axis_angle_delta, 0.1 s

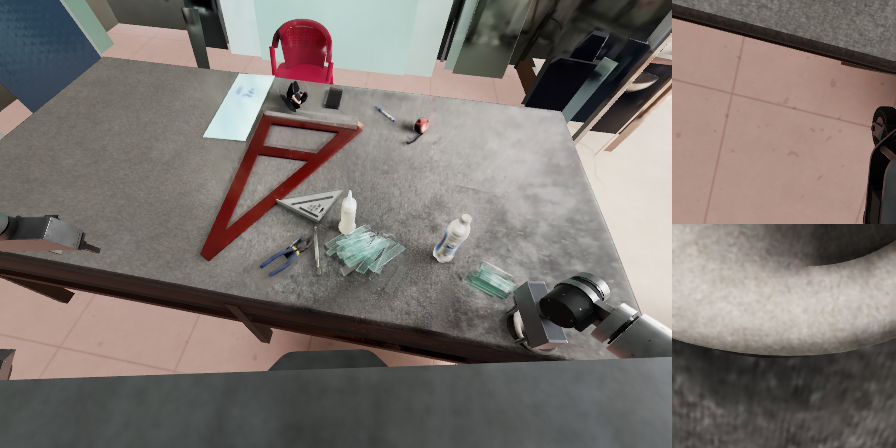R 278 -525 24, 0 -4 -100, -100 6 0, 71. L 414 562 266, 24 0 -97, 0 -100 0, 78. Base. Camera 84 -4 849, 55 -3 -83, -3 -100 2

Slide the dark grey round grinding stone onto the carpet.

right position: -0.3 -2.5 0.0; rotation: 0.16 -0.99 -0.03 0.1; gripper: 7.0
left position: 0.0 0.0 0.0; rotation: -0.04 -0.38 -0.92 0.1
